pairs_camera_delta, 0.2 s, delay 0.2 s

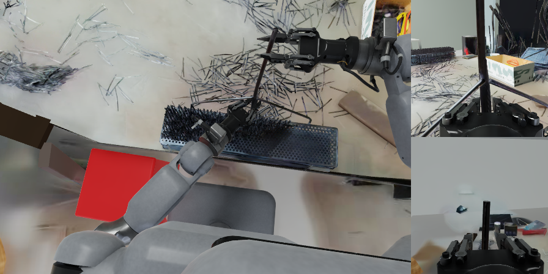R 123 -196 617, -99 -11 13, 14 -97 22, 36. L 174 -128 904, 68 -64 34, 72 66 -19, 19. Camera 1039, -4 -23 -97

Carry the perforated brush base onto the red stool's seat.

R: position x=-1 y=+0 z=+0 rotation rx=+0.0 ry=-0.1 rz=+0.3 grip=-12 | L: position x=-1 y=-4 z=-13 rotation rx=+0.7 ry=+0.1 rz=+0.1 grip=-1
